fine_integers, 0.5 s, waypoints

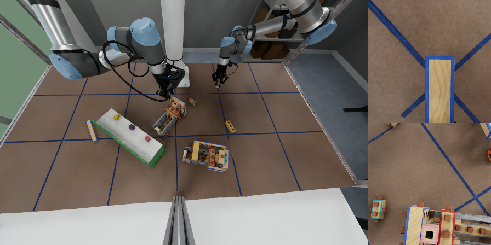R 461 -28 313, 0 18 -98, 84 -53 -10, 31. L 197 358 96, 32 4 -95, 63 74 24, 31. Camera 857 1 809, -41 7 -91, 6 100 5
46108,-2814,31344,-26093,-14316,-1316,3087,19707,35839,9636,10159,26522,2214,3107

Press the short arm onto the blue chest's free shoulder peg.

46875,550,33065,-26127,-14723,243,3116,21160,34505,11114,10922,25330,2775,0
